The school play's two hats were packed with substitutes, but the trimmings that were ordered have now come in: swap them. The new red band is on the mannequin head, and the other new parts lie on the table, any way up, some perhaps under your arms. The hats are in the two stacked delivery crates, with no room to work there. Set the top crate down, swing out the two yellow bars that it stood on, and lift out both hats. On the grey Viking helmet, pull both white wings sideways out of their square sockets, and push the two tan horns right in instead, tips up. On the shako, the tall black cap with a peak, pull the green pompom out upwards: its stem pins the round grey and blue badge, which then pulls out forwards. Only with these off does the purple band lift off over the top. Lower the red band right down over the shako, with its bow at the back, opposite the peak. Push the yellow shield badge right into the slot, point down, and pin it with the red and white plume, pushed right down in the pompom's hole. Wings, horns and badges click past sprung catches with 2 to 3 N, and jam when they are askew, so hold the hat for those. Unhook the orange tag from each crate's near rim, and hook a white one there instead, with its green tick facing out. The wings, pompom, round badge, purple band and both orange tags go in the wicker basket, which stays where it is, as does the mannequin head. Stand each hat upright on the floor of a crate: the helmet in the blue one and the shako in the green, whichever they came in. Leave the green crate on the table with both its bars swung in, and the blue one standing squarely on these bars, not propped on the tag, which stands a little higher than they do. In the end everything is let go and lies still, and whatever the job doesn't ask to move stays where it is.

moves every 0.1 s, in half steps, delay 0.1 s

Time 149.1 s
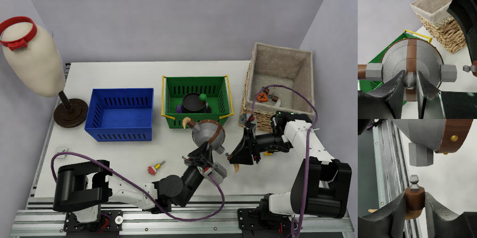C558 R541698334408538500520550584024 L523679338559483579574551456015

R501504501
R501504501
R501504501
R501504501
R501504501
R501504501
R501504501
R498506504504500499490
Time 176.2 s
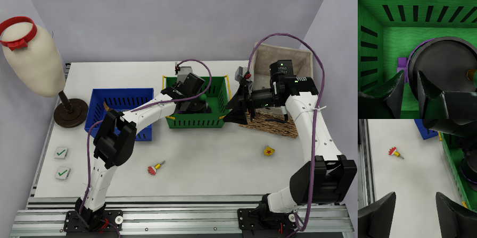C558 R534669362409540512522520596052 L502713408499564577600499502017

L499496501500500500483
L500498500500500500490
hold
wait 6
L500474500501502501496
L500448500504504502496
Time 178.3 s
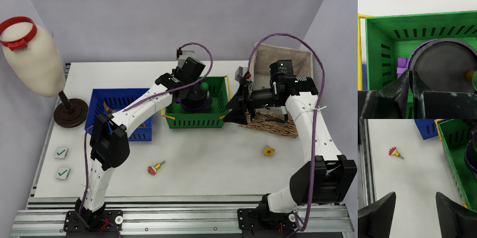C558 R534669362409540512522520596052 L502691409502560580600502496005

L476354476511500482496
L466352468514500482496
L449360452512500484496
L432354442514498485496
L443372457514498485496
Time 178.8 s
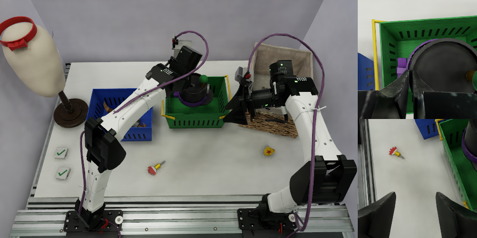C558 R534669361409540512522520596052 L499675404505559581600499494005

L432378448514498485496
L423392438509498486496
L422418422505500490496
L423432414502502490496
L436446423502502490496
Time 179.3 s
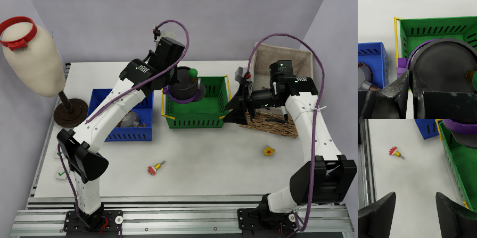C558 R534669361409540512522520596052 L488658394508556582600495494005

L453474424499504490496
L464500424496504490496
L473518431492504491496
L489528434491504490496
L506534441491504487496
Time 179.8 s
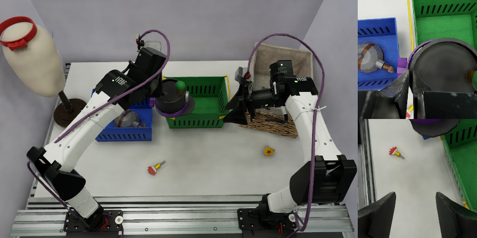C558 R534669361409540512522520596052 L478658380509561579600495492005

L516544440491506487496
L531554442489508485496
L541552450490506482496
L548548457491506481496
L561544464493506480496
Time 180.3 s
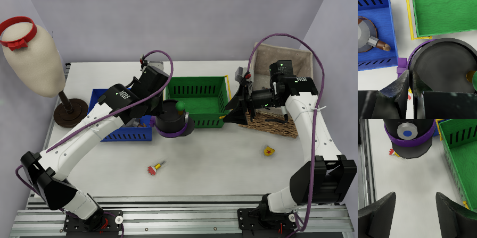C558 R534669361409540512522520596052 L480671368511571570599495488005

L571540466493506477496
L571530474496504477496
L583526488494502478496
L592528498492502483496
L590528505491502484496
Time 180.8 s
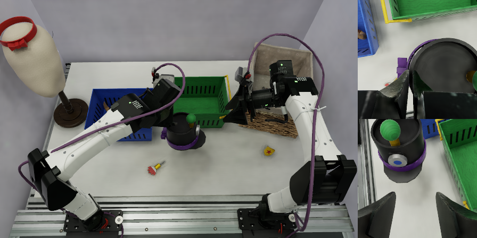C558 R534669361409540512522520596052 L489679362518575564598490485005

L591506512495502483496
L578482516501500480496
L571464519505498479496
L559468515504498483496
L545478508502498487496
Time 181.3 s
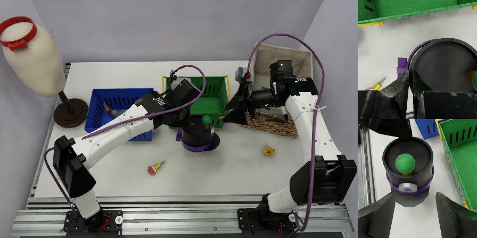C558 R534669361409540512522520596052 L503684364521577560598487484005

L535484506501498489496
L528486502500498492496
L527482503500500492496
L530478503502500490496
L530478503502500490496
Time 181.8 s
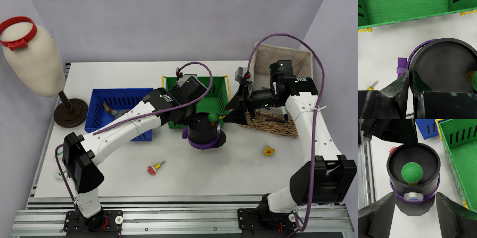C558 R534669361409540512522520596052 L507683366522577560598485484005

L528480504502500490496
L524484503500498492496
L518484500500498492496
L513486496500498492496
L512484495502500493496
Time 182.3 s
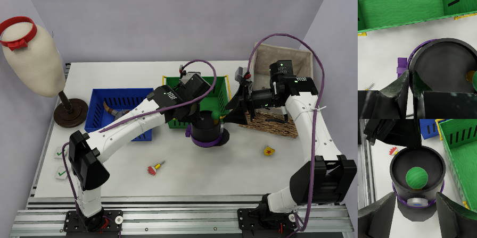C558 R534669361409540512522520596052 L510683367522577560598485484005

L513484496503500492496
L513484496503500492496
L511484498503500492496
L510484499503498492496
L507484502503498492496
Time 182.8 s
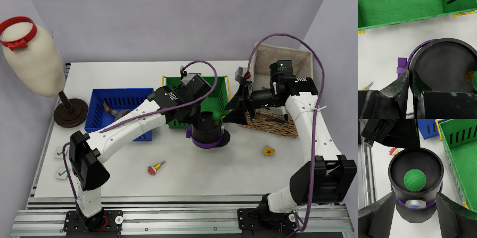C558 R534669361409540512522520596052 L510683366522577559597485484005

L505484503503500492496
L505486503503500495496
L503486503
L499488501
L499490501
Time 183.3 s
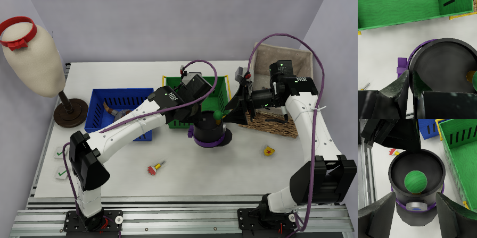C558 R534669361409540512522520596052 L512682367524576560597482484005

L497490500
L497490500
L497492500
L499492501
L499496501
hold
L497504500
L497506500
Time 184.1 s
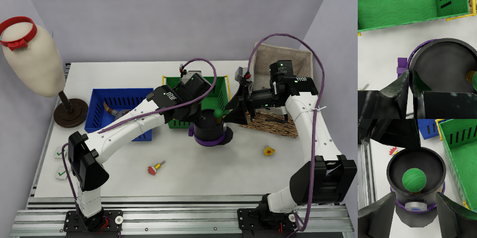C558 R534669361409540512522520596052 L512680367525575561597481484005

L499506499
L499506499
L499506499
L497506500
L497506500
L497504500
R490504501503502503500 L499504499
R479506500505504503500 L499504499
R471508504505504503500 L499504499
R469502514510504502500 L499504499
R475502526510506502500 L499504499
R479508527507506499500 L499504499
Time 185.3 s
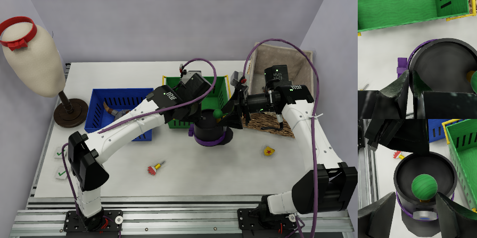C558 R529670358408538511520521596052 L512680367525575561597481484005

R484508527506506497500 L497504500
R487506528507506496500 L497504500
R496506525507508496500 L497504500
R500508524506508495500 L499504499
R504506523507508493500 L499504499
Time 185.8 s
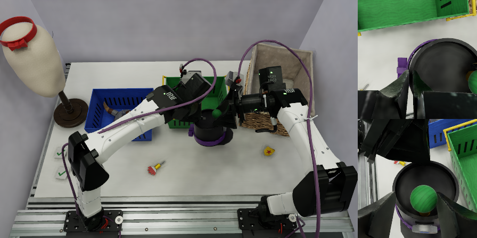C558 R526671359407535511520522596052 L512680367525575561597481484005

R506504522507508493500 L499504499
R506506522509506492500 L497504500
R507506520507506493500 L499504499
R505506517507506493490 L499504499
R504504513506504495490 L499504499
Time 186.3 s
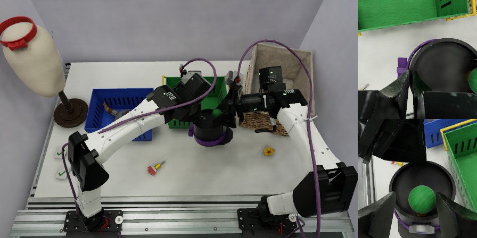C558 R526671361408536513521520596051 L512680367525575561597481484005

R502504509503502497492 L497504500
R503502503
L499504499
hold
R500500500500500500460
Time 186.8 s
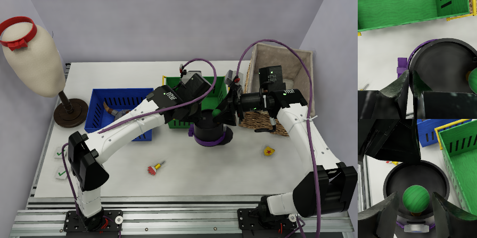C558 R526672362409538515523518596043 L512680367525576561597481484005

R500500500500500500460
R500500500500500500470
R500500500500500500469
R500500500500500500469
R497482503
R495464507
R491446511
R488434514
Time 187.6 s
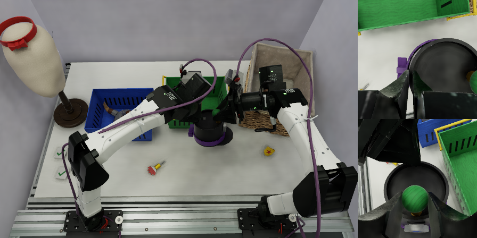C558 R526669362409538515523517596031 L512681367525576561597481484005

R488438514
R489446512492500500490
R493470504489500499490
R496488498487500498490
R497504494487502498490
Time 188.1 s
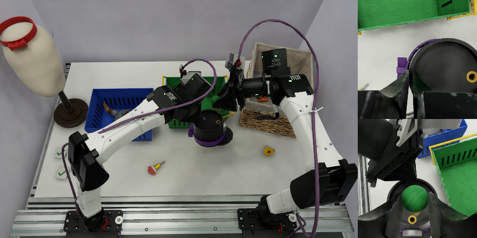C558 R524658366408536516523514596031 L512681367524576560597481484005

R496504496490500498490
R496500498493500498490
R496500498494500500490
hold
hold
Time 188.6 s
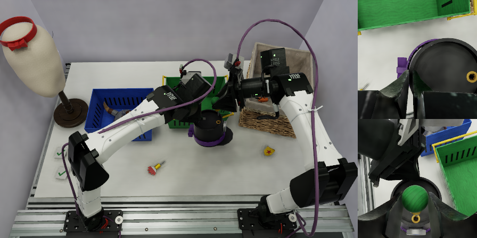C558 R524658365409538515523517596031 L512681367524576560597481484005

hold
hold
hold
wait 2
R521486497501502499490
R541472492
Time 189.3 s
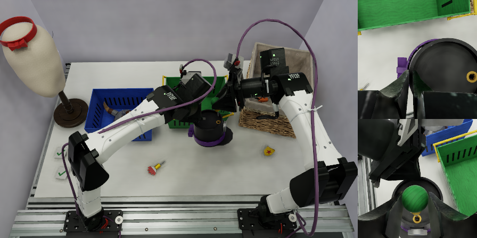C558 R524658365409538515523519595031 L512681367524576560597482484005

R569470502502510493490 L501504504496504498496
R587476513503516489490 L502510509490510495496
R584490513501516489490 L507512510486514494496
R577506525499516484490 L509518513481518490496
R574516538498520480490 L512522519478522487496
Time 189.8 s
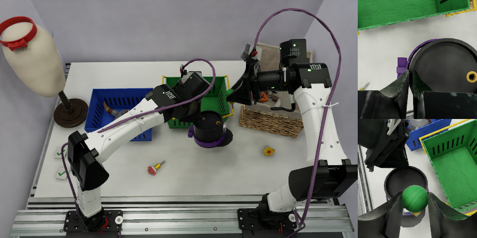C558 R537652368412541525533515593031 L511681367527577557596480481005

R575520551498522477490 L519526518475526487496
R576524561499526474490 L524530518472528487496
R577526565500528473490 L532530517471530486496
R573526566500528473490 L532528514473530484496
R574528568499530474490 L528522510473528484496
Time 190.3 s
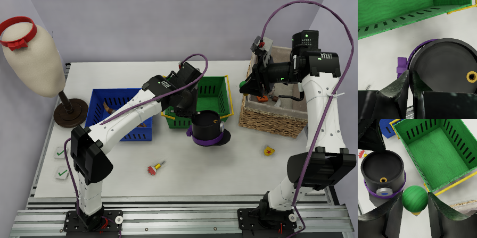C558 R549654379423552536548511587031 L511685371536582544593473474005

R575528572499530474490 L524520506475528484496
R575528572499532474490 L522516504475526484496
R575528575499532474490 L520512498481520488496
R577528576500534473490 L520508495484514491496
R577526574501534475490 L517504492488510492496
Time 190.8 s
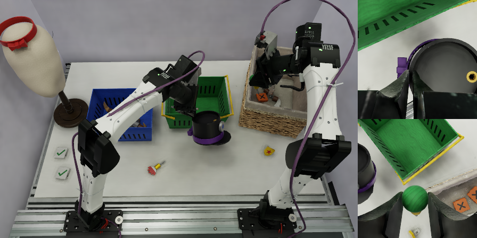C558 R560659390438564545562505578031 L512688374544584531588465468005

R580528574503536473490 L517502492491508492496
R584530573502536472490 L516504494492508494496
R581524570503534473490 L514506495492506494496
R584528570503536473490 L513506496492506494496
R588534566502538472490 L509506498493504495496
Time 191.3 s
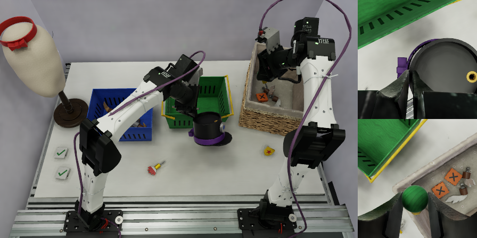C558 R571666402456574552575497566031 L514688373547584528587463466005

R582530555503534473490 L504502499
R586532554502536472490
R592534552502536469490 L499496501
R585528547503534473490
R591536539502536472490
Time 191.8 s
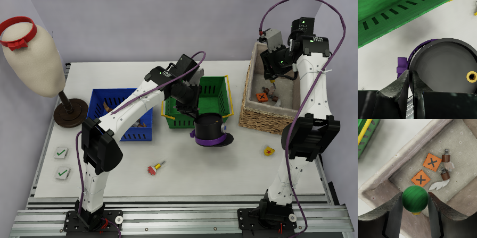C558 R582675409477581554584488553031 L515689372549584525585460466005

R594542533500536470490
R589538528502534472490
R590554516499534472490
R592568506496534471490
R589568501497534473490
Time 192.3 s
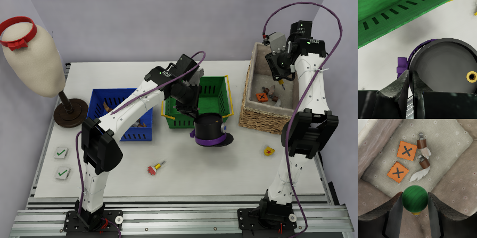C558 R594683413499585553589477539031 L515689372549584525585460466005

R587560495500532473490
R583552493503528473490
R579550486504526475490
R564526491508522479490
R552524504512516484490
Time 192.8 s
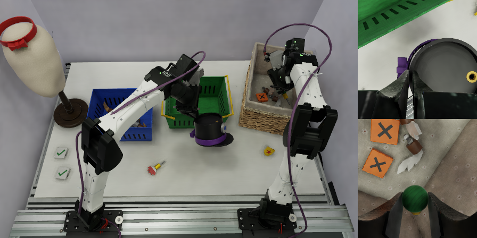C558 R604702409515590542591471530031 L515689372549584525585460466005

R541524519516512488490
R535530525516510491490
R530540527513508491490
R528542528512508492490
R528550528509508492490
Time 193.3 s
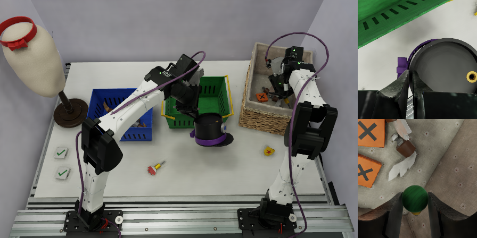C558 R609709410520588544591467525031 L515689372549584525585460466005

R526554523505506493490
R525544516505506493490
R522534513505506493490
R523524511505506493490
R523524511505506493490
